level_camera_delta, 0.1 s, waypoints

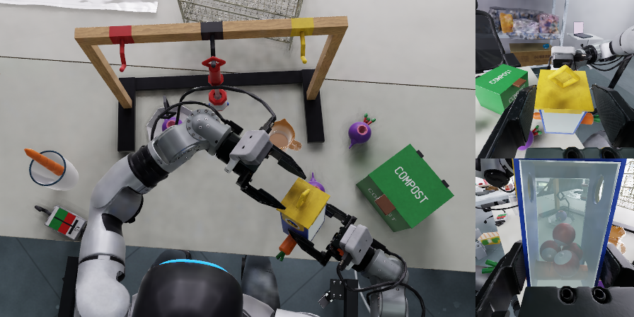R 118 795 92, -81 7 58, 58 9 81, 60. L 84 705 127, 82 10 -56, -55 -11 -83, 56. Camera 927, 0 97 25, 100 0 0

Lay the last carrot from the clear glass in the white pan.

R500500500499500500459 L450485506497487499495
